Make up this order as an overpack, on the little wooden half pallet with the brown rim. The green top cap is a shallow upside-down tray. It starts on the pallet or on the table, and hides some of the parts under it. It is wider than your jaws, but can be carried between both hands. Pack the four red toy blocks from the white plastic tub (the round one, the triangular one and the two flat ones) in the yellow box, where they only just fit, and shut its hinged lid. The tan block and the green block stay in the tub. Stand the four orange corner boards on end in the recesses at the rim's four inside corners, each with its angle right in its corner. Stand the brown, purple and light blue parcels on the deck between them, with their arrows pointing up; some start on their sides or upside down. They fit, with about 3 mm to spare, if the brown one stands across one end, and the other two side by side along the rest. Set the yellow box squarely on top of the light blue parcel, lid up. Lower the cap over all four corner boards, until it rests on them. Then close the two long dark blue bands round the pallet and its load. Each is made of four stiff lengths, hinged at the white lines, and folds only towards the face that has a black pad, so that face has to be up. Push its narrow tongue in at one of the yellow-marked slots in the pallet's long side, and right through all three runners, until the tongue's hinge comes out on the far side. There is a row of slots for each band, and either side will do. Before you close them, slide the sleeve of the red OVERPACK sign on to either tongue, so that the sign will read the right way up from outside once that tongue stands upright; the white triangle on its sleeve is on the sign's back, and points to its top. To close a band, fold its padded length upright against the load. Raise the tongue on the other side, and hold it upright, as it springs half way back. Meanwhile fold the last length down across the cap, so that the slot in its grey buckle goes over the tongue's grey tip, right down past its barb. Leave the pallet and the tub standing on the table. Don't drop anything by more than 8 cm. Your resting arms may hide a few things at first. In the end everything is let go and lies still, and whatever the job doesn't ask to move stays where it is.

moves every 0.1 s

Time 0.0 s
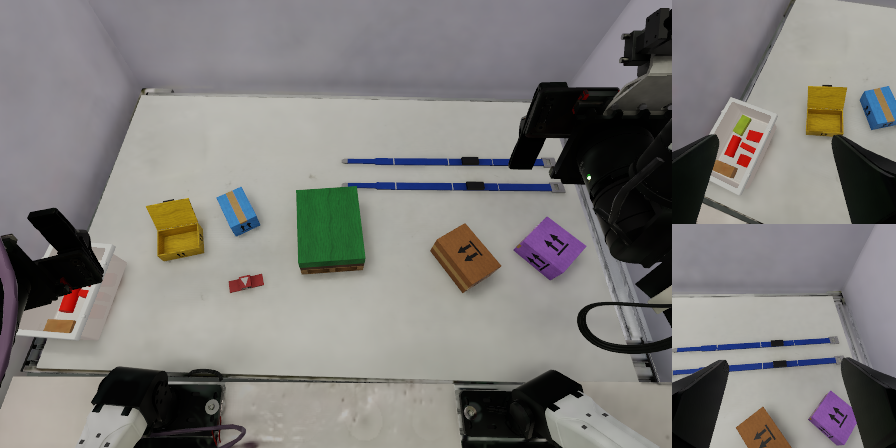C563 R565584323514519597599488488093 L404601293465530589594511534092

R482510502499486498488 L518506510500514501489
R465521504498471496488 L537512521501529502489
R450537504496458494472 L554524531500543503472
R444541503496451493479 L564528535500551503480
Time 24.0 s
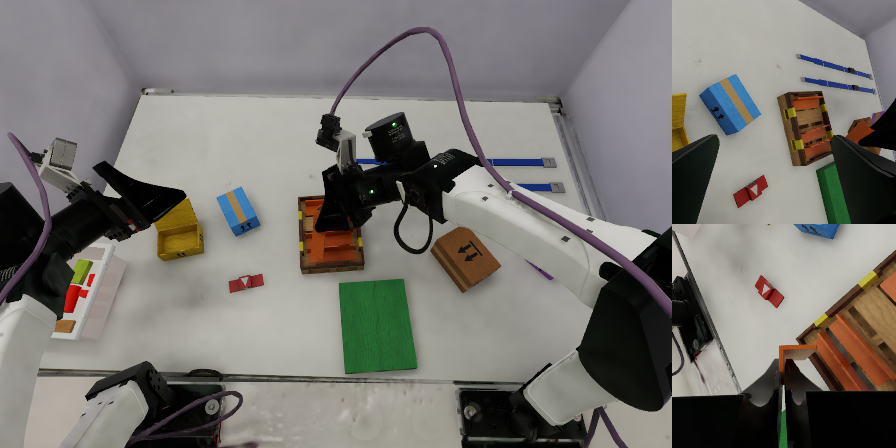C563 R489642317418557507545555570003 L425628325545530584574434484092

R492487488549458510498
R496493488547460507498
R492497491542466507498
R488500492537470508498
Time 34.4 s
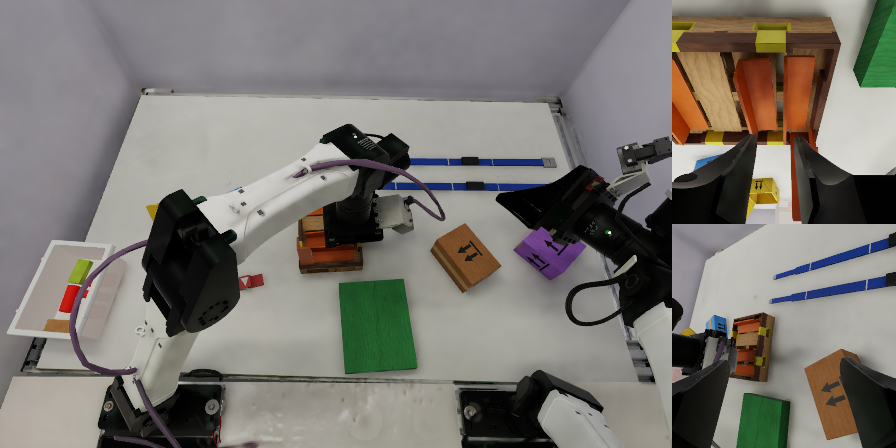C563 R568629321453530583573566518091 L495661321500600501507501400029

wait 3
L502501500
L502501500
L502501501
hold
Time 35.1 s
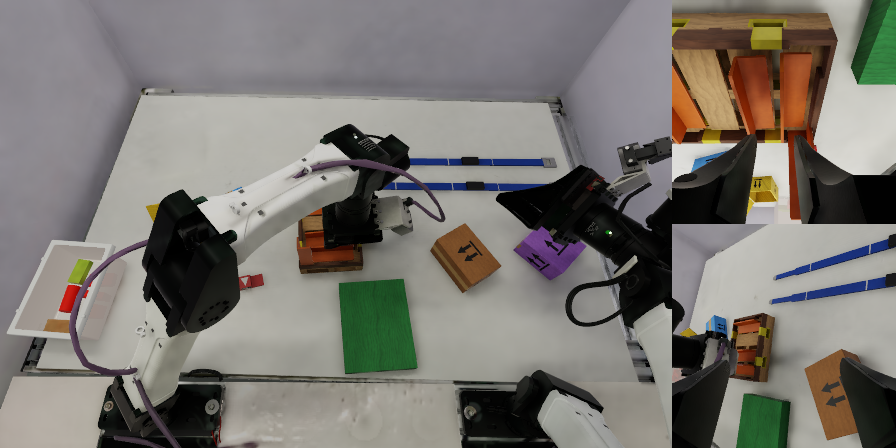C563 R568628321453530583573566518091 L495661321500600501507501400029

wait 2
L502498501
L502498501
L502498501
L502498501
L502498501
L504506501502501497500
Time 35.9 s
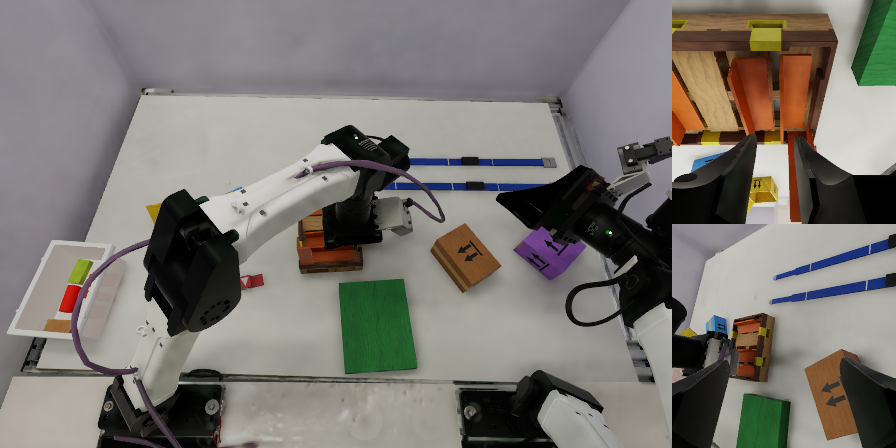C563 R568628321453530583573566518091 L495662321499600500507500400029

L506511502503501496500
L507516501504501495500
L504514499502501497500
L503508499502501497500
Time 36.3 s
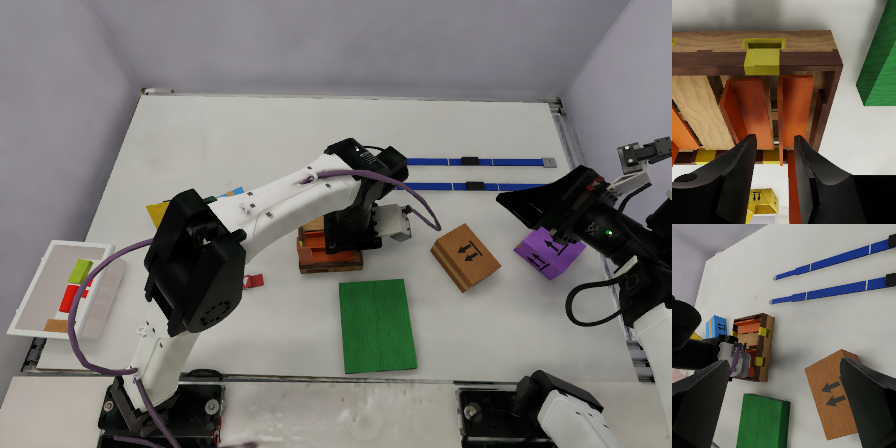C563 R568628321453530583573566518091 L495667321500600501506501400029

L502503499502500497500
L499504497501500499500
L497505496500500500500
L498504496
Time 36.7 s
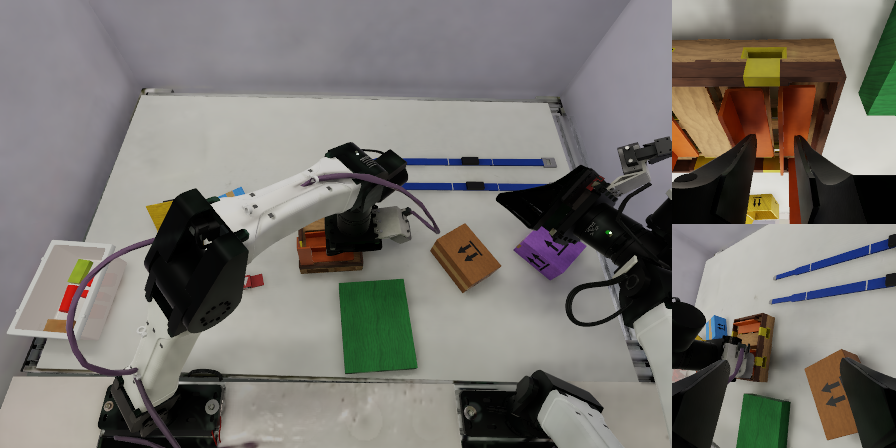C563 R568628321453530583573566518091 L496669321501600501506501400029

L497504496499500500500
L497503496
L498500497
L498500497
L498500497
L498500497
L498500497
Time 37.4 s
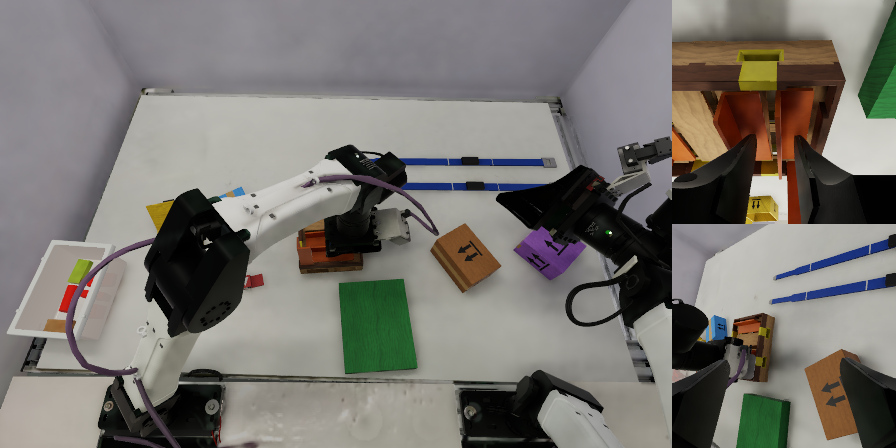C563 R568628321453530583573566518091 L495671320500600501506501400029

L498499498
L499498499
L501496501
L501496501
L501496501
L501496501
L501496501
L501496501
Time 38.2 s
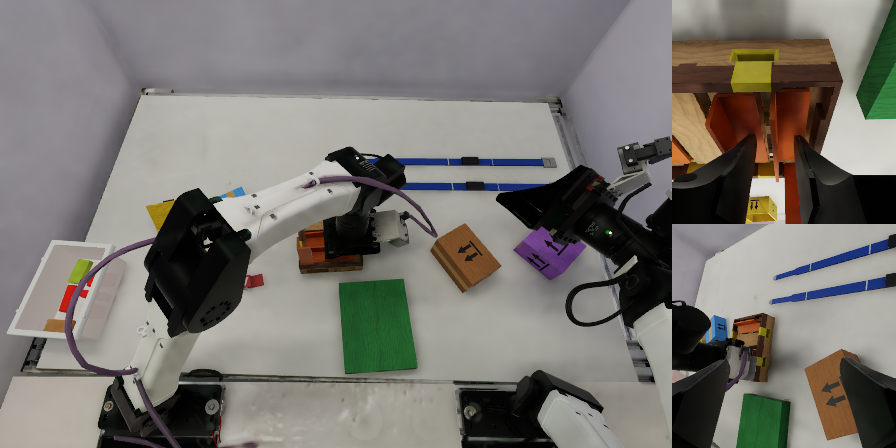C563 R568628321453530583573566518091 L495671320500600500506500400029

L500496501
L500497500
hold
hold
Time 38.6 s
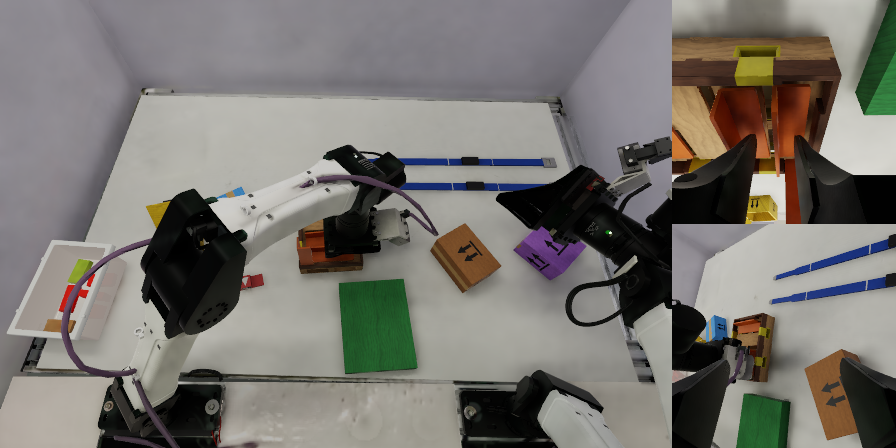C563 R568628321453530583573566518091 L495670320501600501506501400029

hold
hold
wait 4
L500501500500500500472
L500501500500500500472
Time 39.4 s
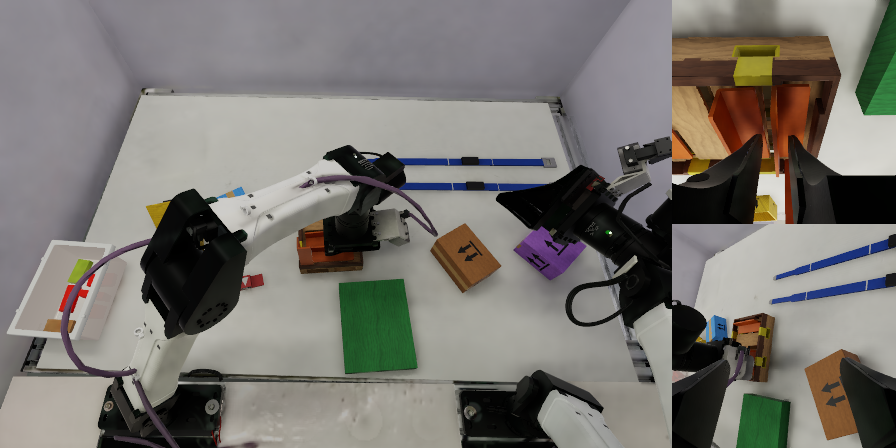C563 R568628321453530583573566518091 L495670320501600501506501400011

L500501500500500500482
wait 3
L498493498
L496485496499500502499
L495470497497500499499
L495455497496501496499
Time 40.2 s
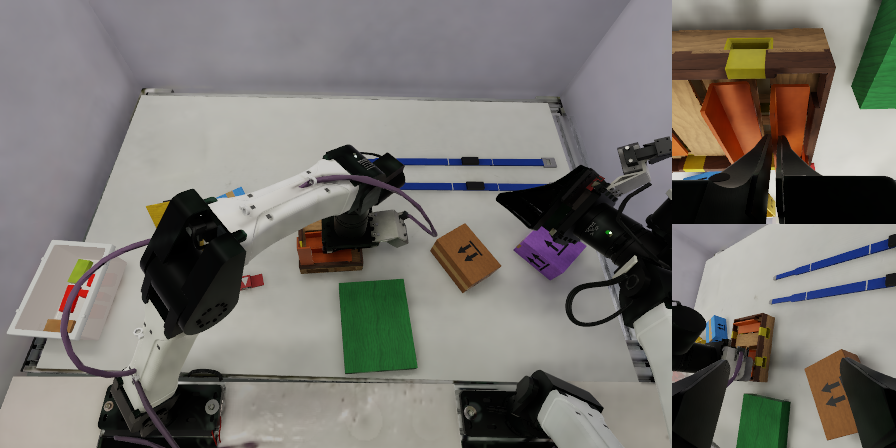C563 R568628321453530583573566518091 L494669318499600499506499400003

L506438506498502484499
L515428511501503474499
L520429525505504462499
L526435535509504452499
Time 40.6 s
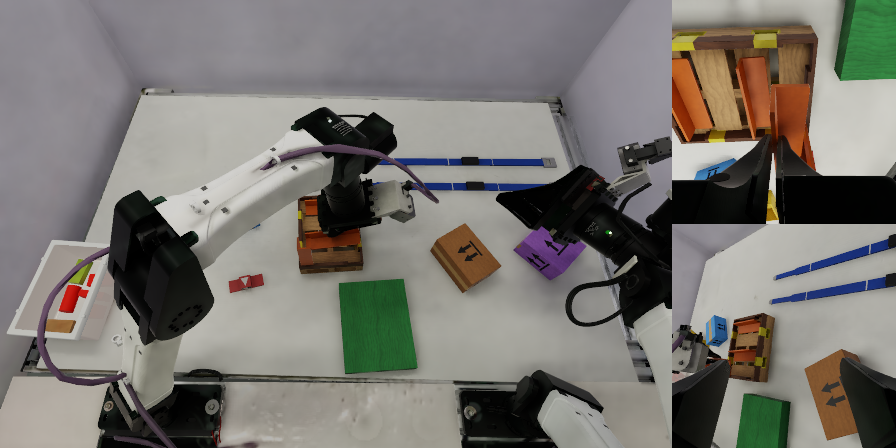C563 R568628321453530583573566518091 L497651321523597499505498400003

L528450541511505447499
L528465543511506444499
L527475541510506444499
L528475541510506443499
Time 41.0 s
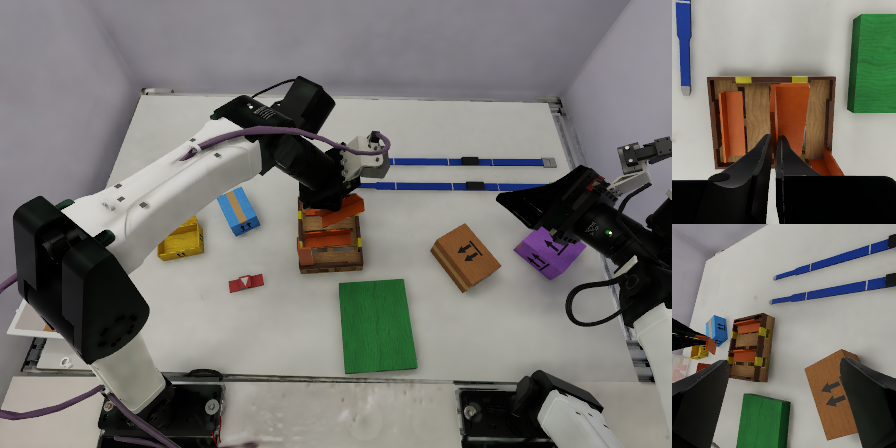C563 R568628321453530583573566518091 L499643331565576504507499400003

L527469541512507442499
L525459540514507441499
L520459538515507442499
L515461534515508444499
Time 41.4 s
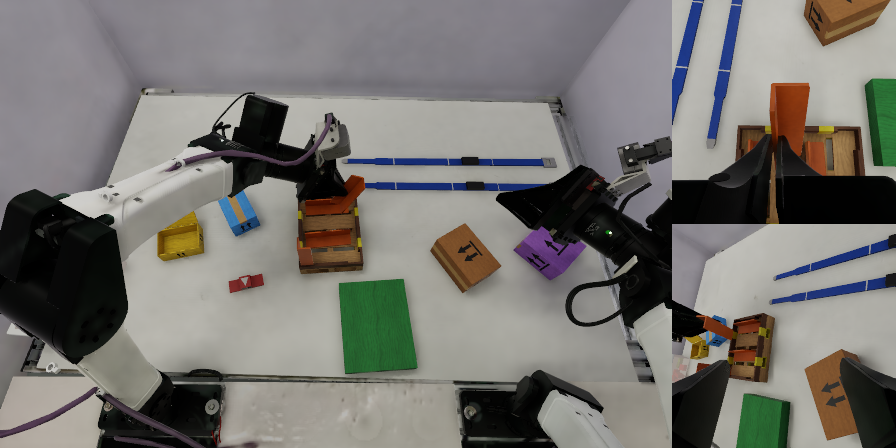C563 R568628321453530583573566518091 L502642340592539507508499400003

L508477533517506451499
L502498535518503456499
L497529529507501468499
L493553521498500479499
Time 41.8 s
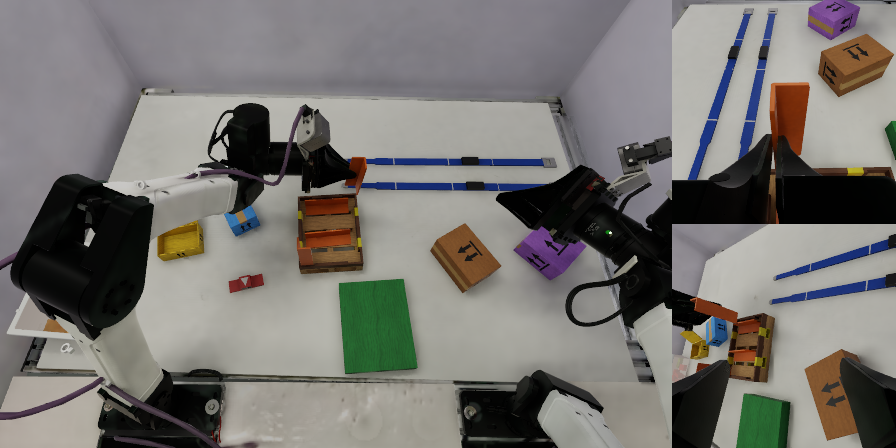C563 R568628321453530583573566518091 L505641347599509508508504400003

L492544514497500485499
L494525507499500490499
L497497505504501493499
L499490504504500495499
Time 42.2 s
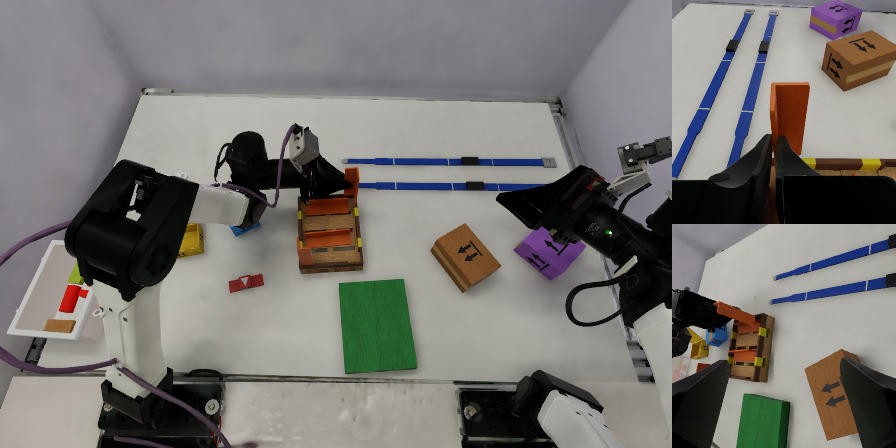C563 R568628321453530583573566518091 L503651349600501508508499400003

L498497504502500497499
L498501505
L498504505
L498506505
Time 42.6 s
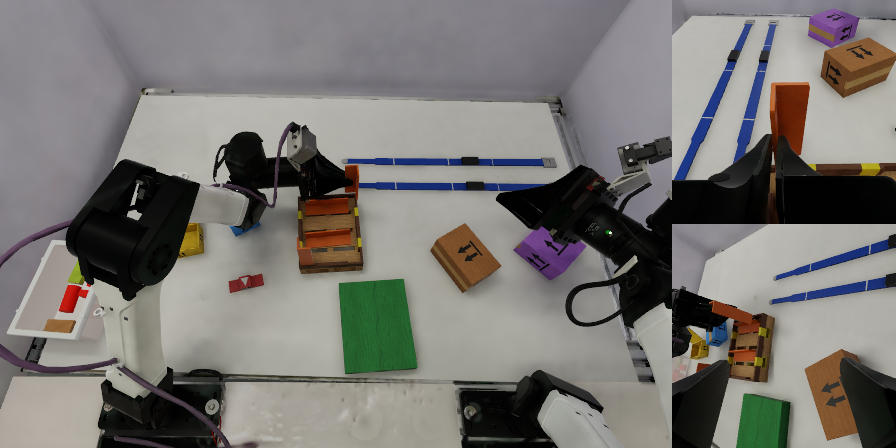C563 R568628321453530583573566518091 L503649349600498507507501400003

L498506504
L499502503
L500499503
L501498502
L501498502
L501498502
L501498502
L501498502
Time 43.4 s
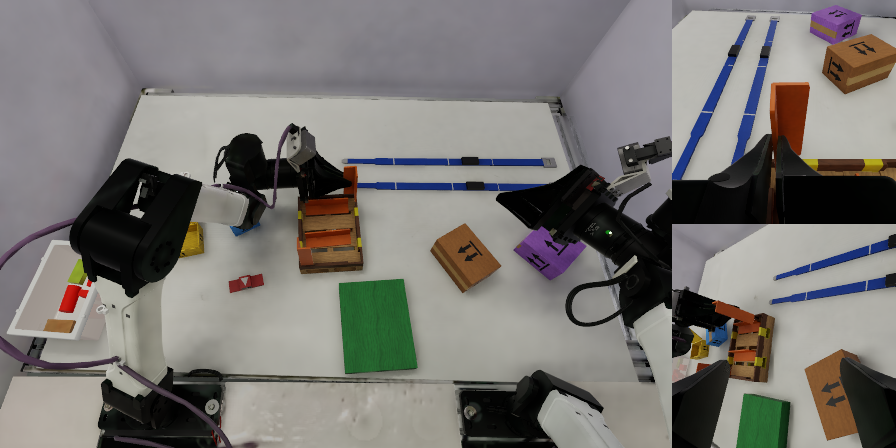C563 R568628321453530583573566518091 L503650349600498507507500400003

L501499502
L500500501
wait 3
L499505501
L499508501
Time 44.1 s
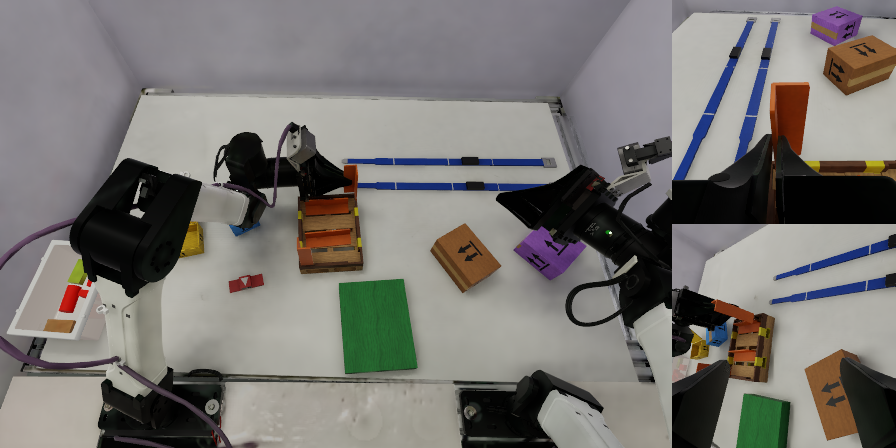C563 R568628321453530583573566518091 L503650349600498507507500400003

L498510502
L498510503
L498508503
L498505504
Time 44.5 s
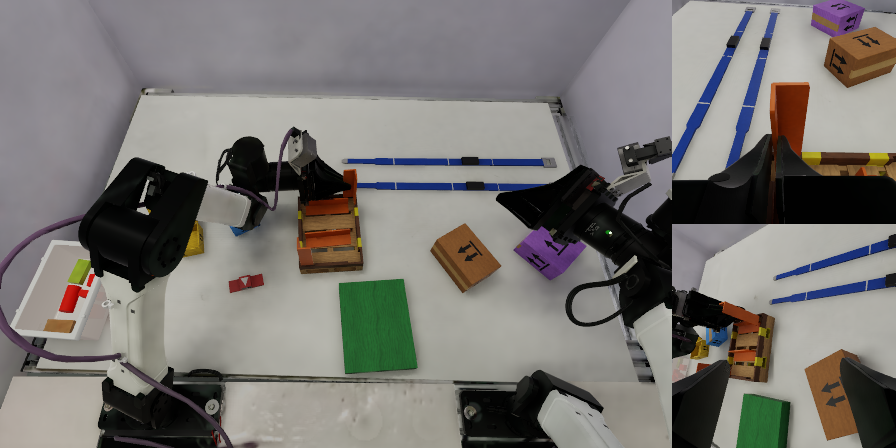C563 R568628321453530583573566518091 L503655350600499508508497400003

L498502503503500499499
L498498502503500499499
L499496501504500499499
L499495501504500499499
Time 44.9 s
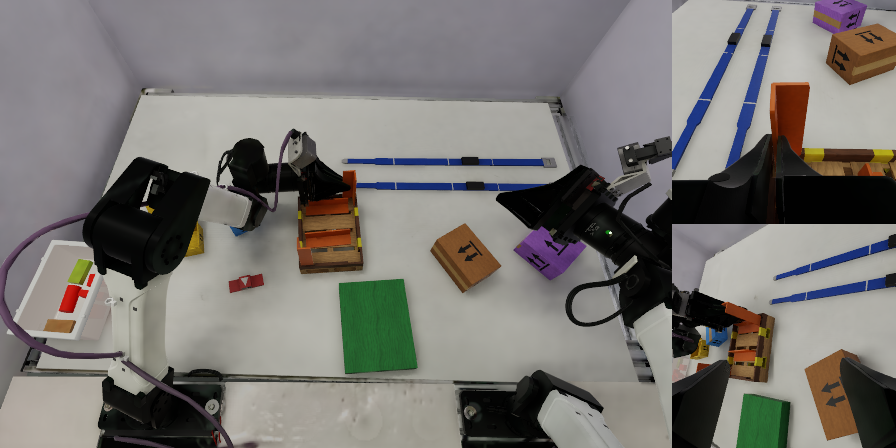C563 R568628321453530583573566518091 L502656350600499508508497400003

L499496501503500499499
L499496501503500499499
L499496501
L499498500
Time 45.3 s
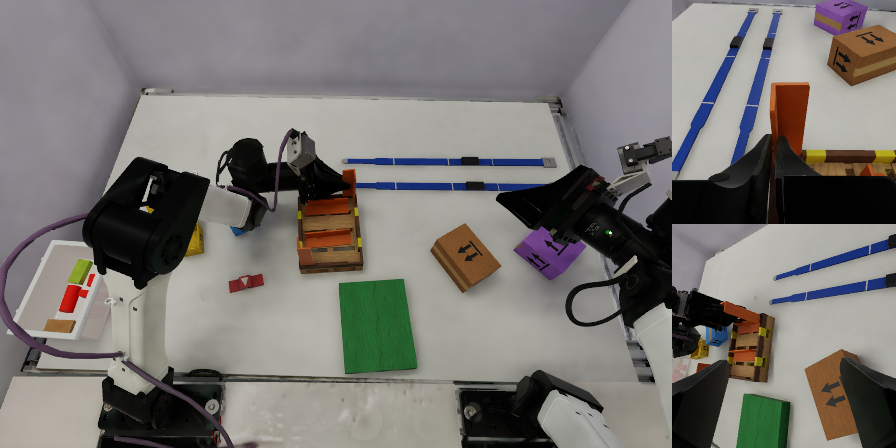C563 R568628321453530583573566518091 L502655351600498508508500400003

hold
hold
hold
hold
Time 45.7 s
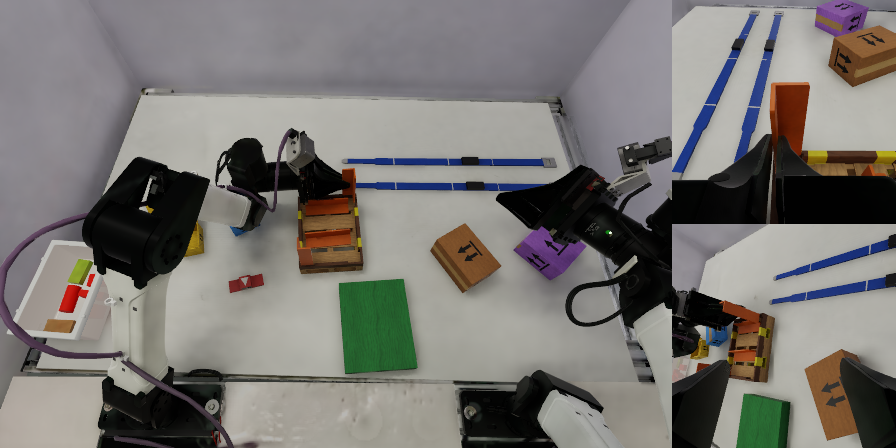C563 R568628321453530583573566518091 L502655351600498508508500400003

hold
hold
L500502499
L500502499
L500502499
L500502499
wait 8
L500503499
L500506500
L502508500
L504508500
L507506500
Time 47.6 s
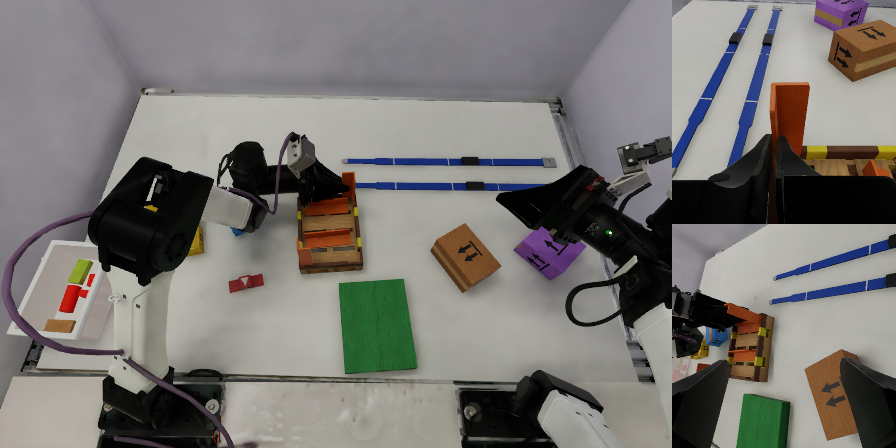C563 R568628321453530583573566518091 L502658350600499508508499400003

L509504501502500500499
L511503501
L509500503503500499499
L506500502
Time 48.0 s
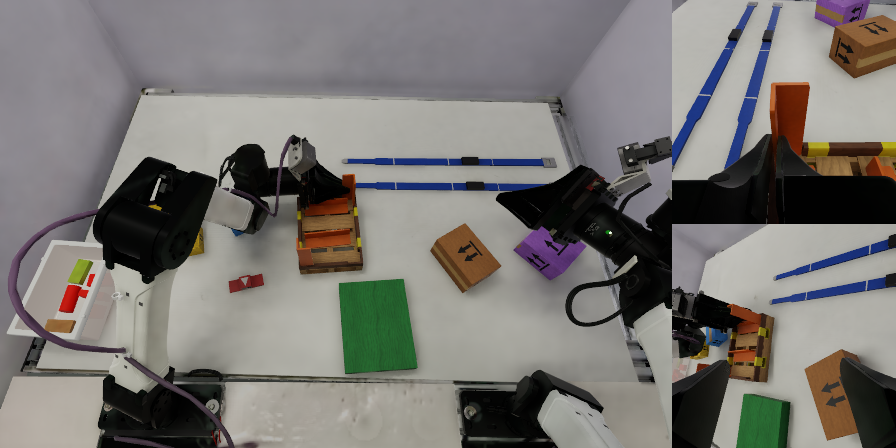C563 R568628321453530583573566518091 L502659351600498508508500400003

L503501502501501500499
L502502501
L502502501
L504502500
L504502500
L504502500
L504502500
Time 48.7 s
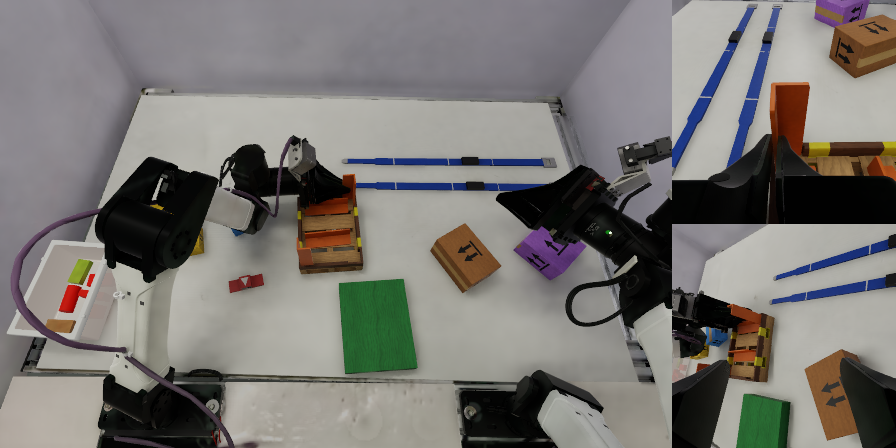C563 R568628321453530583573566518091 L502659351600498507508501400003

L504502500
L502502501
L501502501
hold
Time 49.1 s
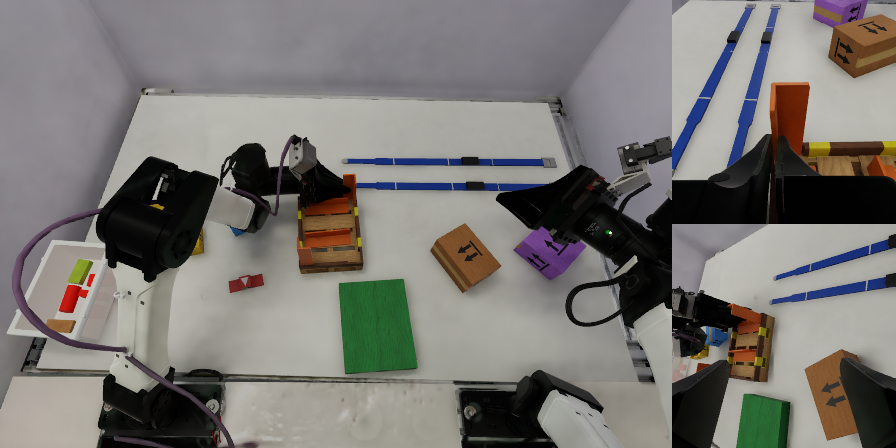C563 R568628321453530583573566518091 L503659351600498507507501400003

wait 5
L500500500
hold
hold
hold
L500500500500500500519
L500500500500500500519
L500500500500500500516
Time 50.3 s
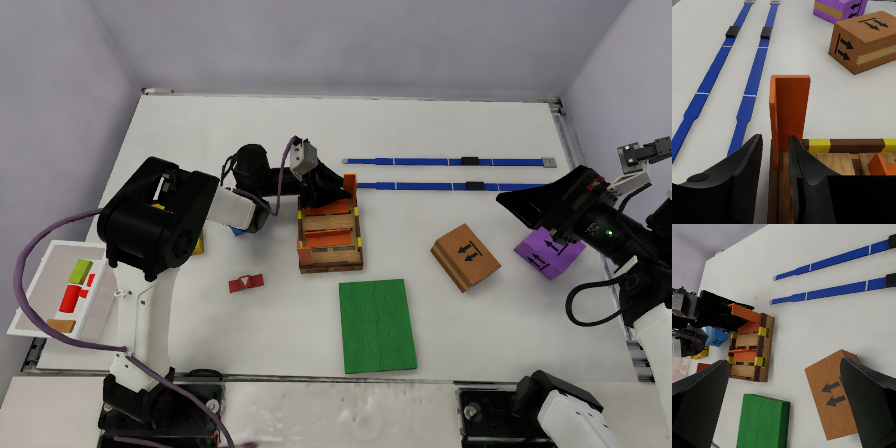C563 R568628321453530583573566518091 L503661351600500507507499400020

L500495500
L500492500503500498500
L500492500503501498500
L500492500503501498500
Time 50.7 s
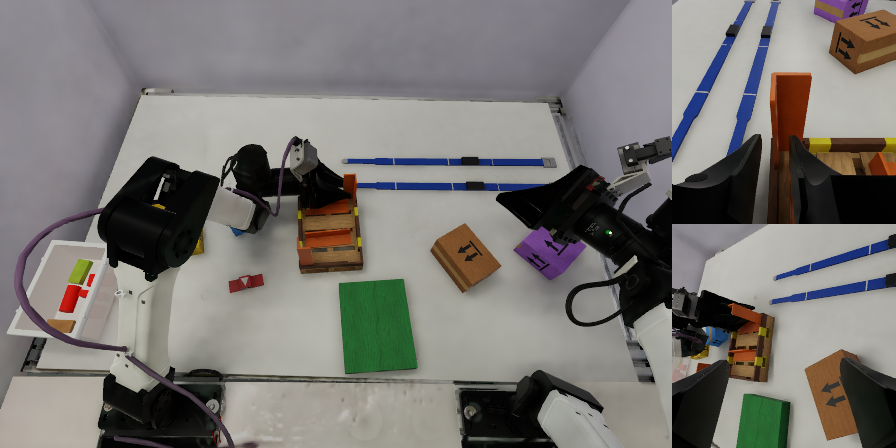C563 R568628321453530583573566518091 L503661351600499507507500400020

L497494497502501499500
L493496494
L482498493498501500500
L472500490
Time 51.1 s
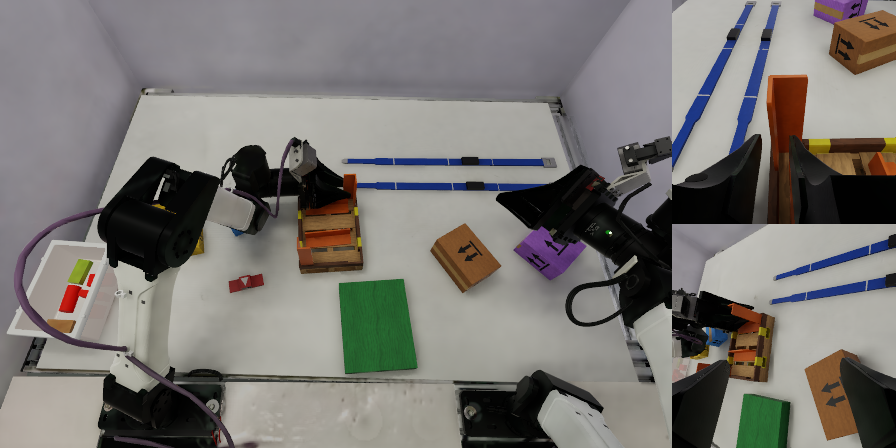C563 R568628321453530583573566518091 L502661350600499507507501400020

L464502490494499504500
L458502494491497508500
L453508483488491526500
L451513471487487542500
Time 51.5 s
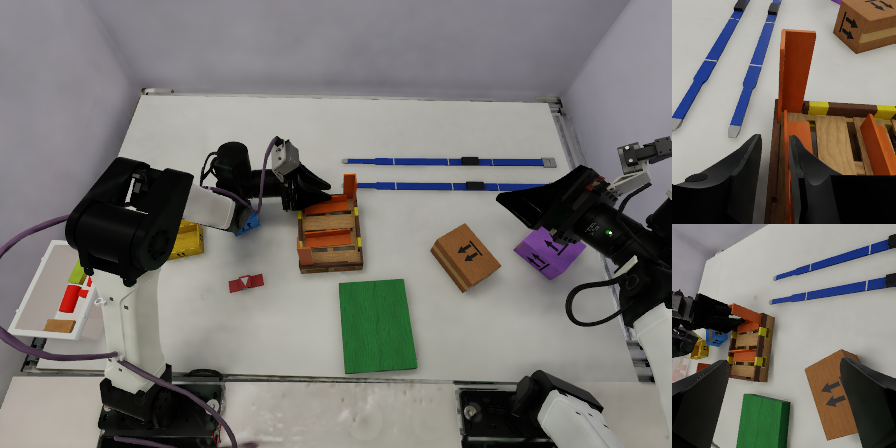C563 R568628321453530583573566518091 L491662351599508512513495401020

L455500464491494551495
L454494459492501558495
L458495460487509557490
L463486464485515553493
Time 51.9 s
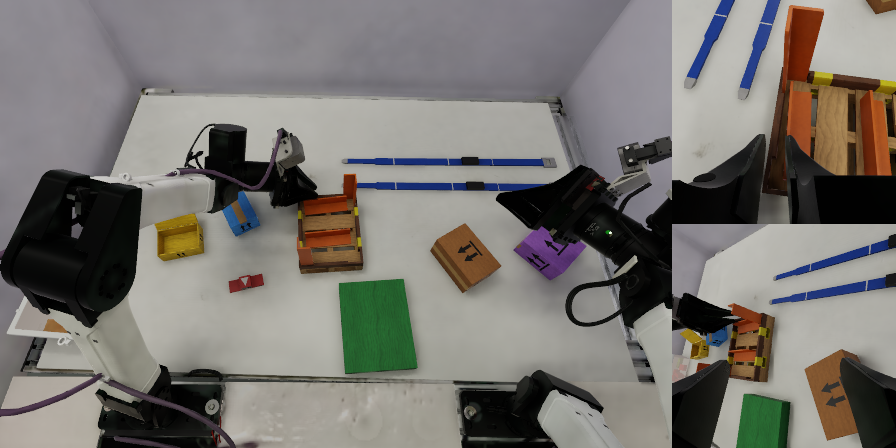C563 R568628321453530583573566518091 L485661350591537518521498402012

L472487474491516542500
L479493482497514532500
L482498480498512523500
L486508478496509514500
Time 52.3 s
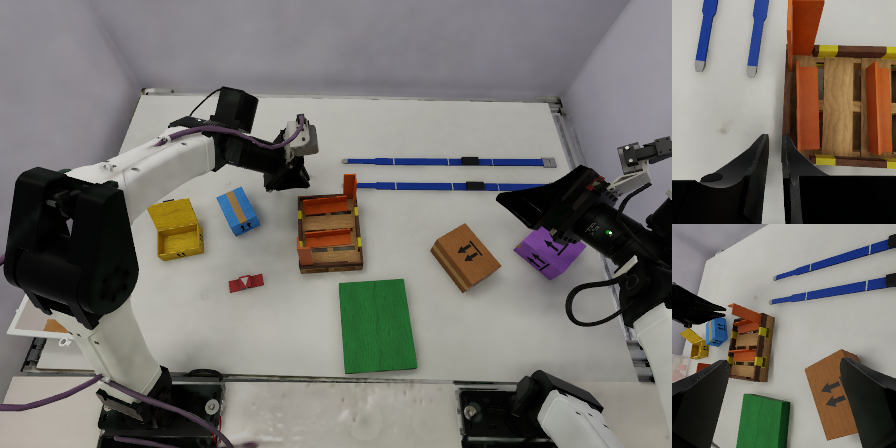C563 R568628321453530583573566518091 L482656351580559512511505401008

L489514478493505508500
L493509484494503504500
L497505489496502502500
L498503492497502501500
